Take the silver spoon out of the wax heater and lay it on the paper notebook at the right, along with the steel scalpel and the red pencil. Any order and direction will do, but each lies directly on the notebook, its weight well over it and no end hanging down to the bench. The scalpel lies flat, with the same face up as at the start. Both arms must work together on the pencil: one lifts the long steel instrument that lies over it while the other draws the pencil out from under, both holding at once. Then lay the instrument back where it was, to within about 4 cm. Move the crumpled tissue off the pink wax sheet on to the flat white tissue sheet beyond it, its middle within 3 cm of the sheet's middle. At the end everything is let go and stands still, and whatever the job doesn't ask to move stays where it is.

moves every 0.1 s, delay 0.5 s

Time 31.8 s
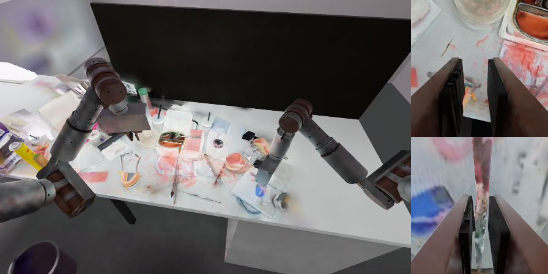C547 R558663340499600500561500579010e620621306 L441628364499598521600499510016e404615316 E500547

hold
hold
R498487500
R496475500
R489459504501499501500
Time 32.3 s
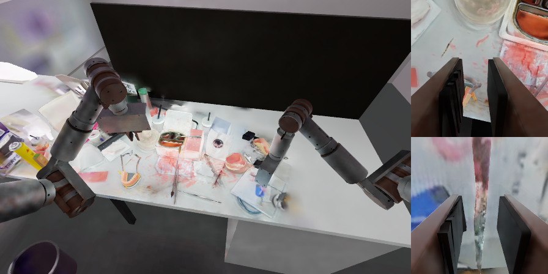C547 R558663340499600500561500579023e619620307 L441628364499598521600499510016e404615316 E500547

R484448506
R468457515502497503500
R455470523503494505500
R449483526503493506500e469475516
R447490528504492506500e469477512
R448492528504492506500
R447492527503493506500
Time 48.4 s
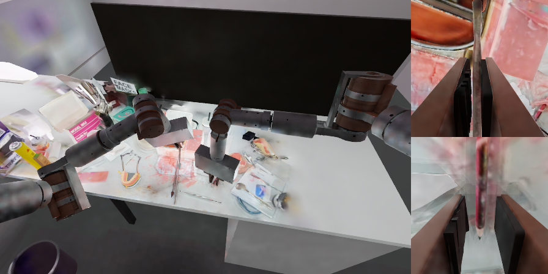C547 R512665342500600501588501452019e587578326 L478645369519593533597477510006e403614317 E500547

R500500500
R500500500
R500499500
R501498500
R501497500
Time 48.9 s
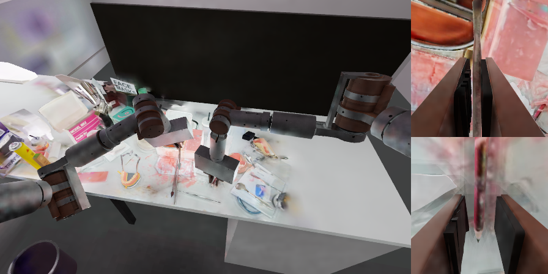C547 R512666342499600501588501452019e587578326 L478645369519593533597477510006e403614317 E500547

R500498500
R500500500500500500481
R500500500500500500481
R500500500500500500494
R500500500500500500494
R500500500500500500494
hold
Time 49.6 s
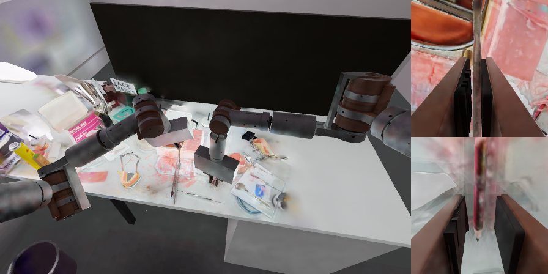C547 R512666341499600501588501452007e587578326 L478645369519593533597477510006e403614317 E500547

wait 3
R495497491498500501494
R490495482497500501494
R488494476496500502494
R486493474496500502494
R490490472496496502494
R495487469496491502494
R514485479500482501494
R530484489504474500494e527494508
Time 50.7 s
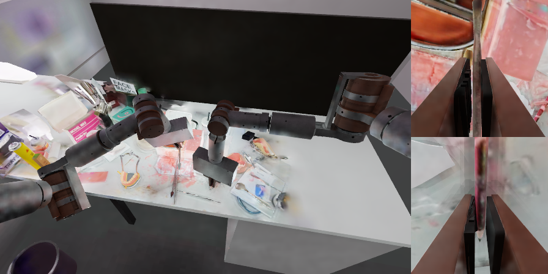C547 R509664336498600497588501452007e586578326 L478645369519593533597477510006e403614317 E500547

R537483494505472499494e532492508
R536484494504472500494
R539486497503472500494
R541488499503472500494
R544492502503472500494
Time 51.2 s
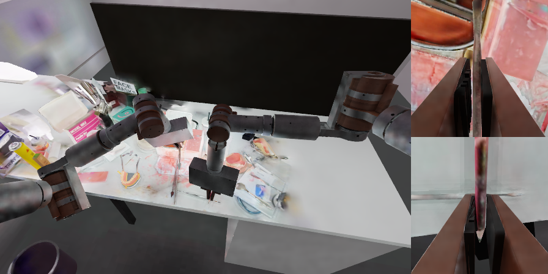C547 R512658323498600494597501477007e591577327 L478645369519593533597477510006e403614317 E500547

R546495504502472500494
R549499507501473500494e548498496 L512500497500497501495
R551501509500473500494e551501493 L525501494499494503495
R550504509500473500494 L543501490498491505495
R550506510500473499494 L554501488498488507495
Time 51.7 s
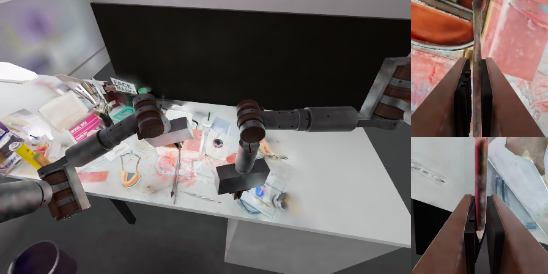C547 R533652321499600500595500532007e610571330 L478645369519593533597477510006e406613317 E500547

R532517506500484499494 L556504486498488507495
R514528503500495500494 L554508487498488507495
R505525499e504520496 L533521494499493504495
R502516499e501516497 L512531499
R499507499 L500536502
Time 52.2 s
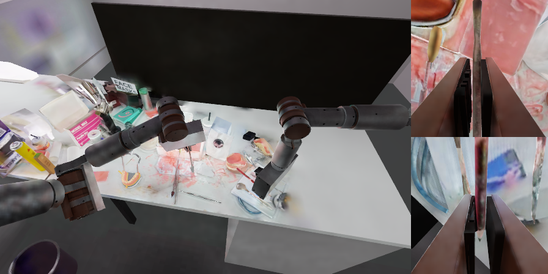C547 R559653325500600501564500576007e632570327 L494647365507595531596485524006e421610315 E500547

R500502499 L498534502
L498524501
L499515500
L500507500
hold
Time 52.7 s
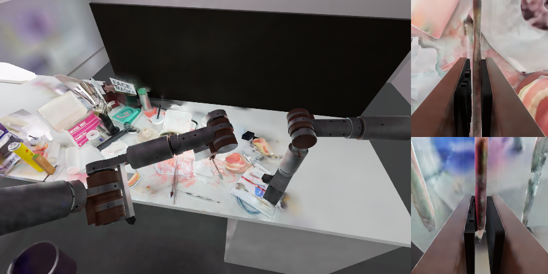C547 R562662325500600500561500579007e638574325 L509658363499595531593490534006e441603310 E500547

hold
hold
R500500500500500500516 L500499500500500500514
R500500500500500500516 L500499500500500500512
R500499500500500500507
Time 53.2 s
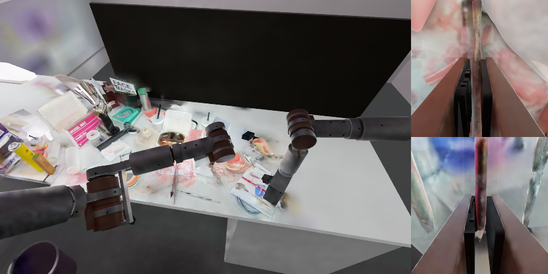C547 R562663325500600500561500579007e638574324 L508666363498595531593491535006e440606309 E500547

hold
hold
hold
R500488500 L500490499
R500477500 L501480498
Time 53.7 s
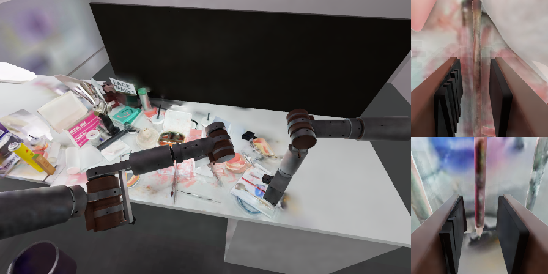C547 R562663325500600500561500579022e638574325 L508666363498595531593491535018e440606309 E500547

R502461500 L500466498
R505449499 L498455496
R515451495 L486456492
R525457490e527480490 L474461488
R524470491e525488490 L466471487
R517480494 L463479485
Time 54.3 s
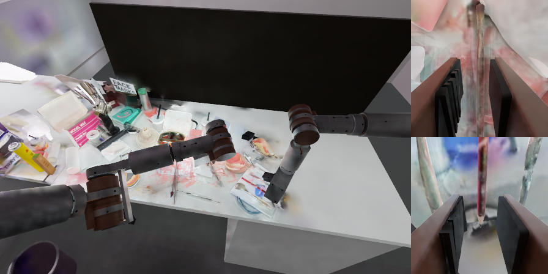C547 R563654324500600500560500580022e640570324 L508659362497595530593492535018e439605310 E500547

R509490498 L472486489e477506507
R502497501 L481491493e484501507
L490495497
L498499500
hold
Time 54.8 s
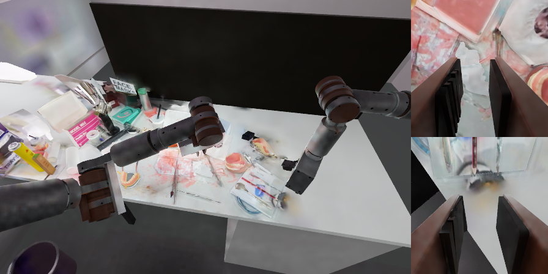C547 R572635320500600500560500580022e648561322 L494639356498595531593491534018e432605313 E500547

hold
hold
hold
hold
hold
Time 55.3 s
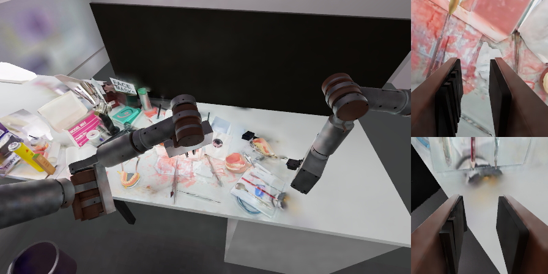C547 R573634320500600500561500579022e650559321 L489638354498595530593491535018e427607315 E500547

hold
hold
hold
hold
hold
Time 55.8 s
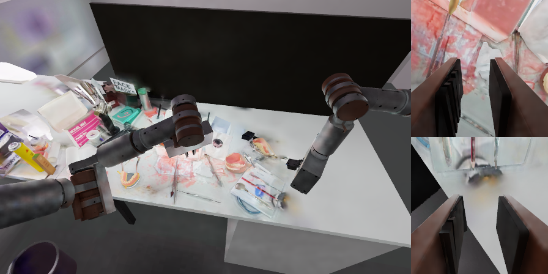C547 R573634320500600500561500579022e650559321 L489638354498595530593491535018e427607315 E500547

hold
hold
hold
hold
hold
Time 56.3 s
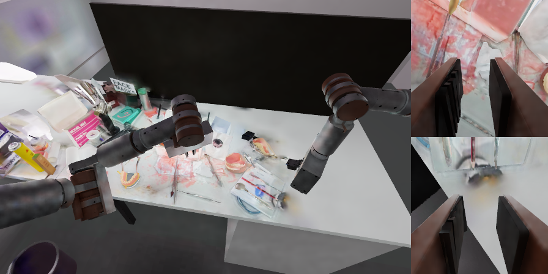C547 R573634320500600500561500579022e650559321 L489638354498595530593491535018e427607315 E500547

done
